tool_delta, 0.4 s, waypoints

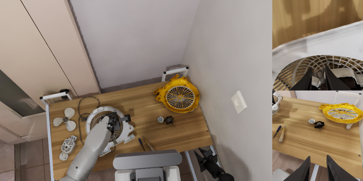R 309 1258 226, -44 46 77, 86 0 50, 27. L -145 1374 425, 7 96 27, 21 25 -94, 22. Camera 1429, -1 91 42, 100 1 0

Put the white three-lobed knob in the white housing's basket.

R499502499500500500501 L501501500500501500497
